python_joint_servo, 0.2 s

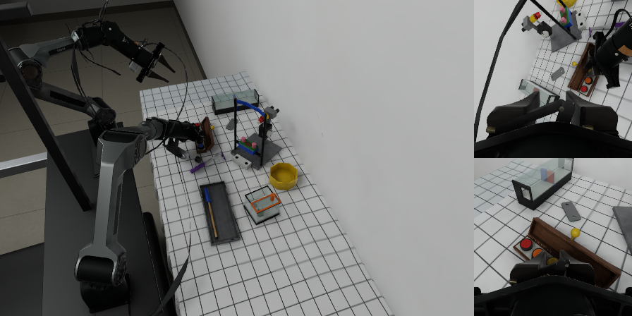R joints 67 136 -96 -80 27 -83, 319 216 35, 65 46 -61, 58 -82 0, 20. L joints 22 48 -42 -40 55 -68, 247 290 246, 72 -20 -66, -69 -35 -64, 32. Camera 199 -694 836, 20 67 -72, 96 -28 0
right.servo_j([1.175, 2.369, -1.675, -1.404, 0.464, -1.452])
right.gripper.move(0.020)
left.servo_j([0.383, 0.841, -0.731, -0.697, 0.952, -1.188])
left.gripper.move(0.032)

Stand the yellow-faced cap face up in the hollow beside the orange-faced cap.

right.servo_j([1.174, 2.355, -1.664, -1.424, 0.467, -1.429])
right.gripper.move(0.000)
left.gripper.move(0.033)
